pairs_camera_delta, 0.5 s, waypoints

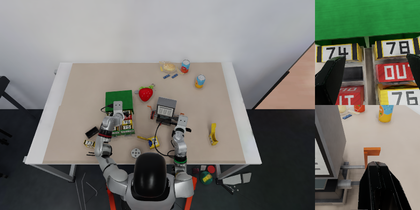R 144 78 1101, 22 -62 75, 97 22 -11, 0. L -224 51 1137, -9 -17 98, 100 -3 8, 73. Camera 1107, 2 -51 -86

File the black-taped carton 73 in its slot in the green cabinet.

R: position x=+0 y=+0 z=+0 rotation rx=+0.1 ry=+0.0 rz=+0.0 grip=+1 | L: position x=-68 y=+63 z=-69 rotation rx=+0.3 ry=+5.4 rz=+6.5 grip=+1
